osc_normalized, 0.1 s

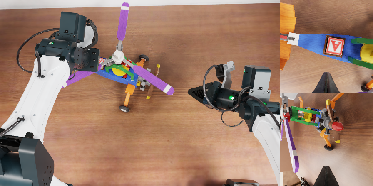R 301 -140 173, 42 76 -49, 0 -54 -84, 0. L 413 175 181, 41 -7 -91, -17 -99 0, 0. Camera 24 20 904, 36 0 -93, -3 -100 -1

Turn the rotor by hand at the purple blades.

[0.000, 0.000, 0.000, 0.000, 0.000, 0.000, 1.00, -0.072, -0.011, -0.004, 0.002, 0.009, -0.014, 1.00]
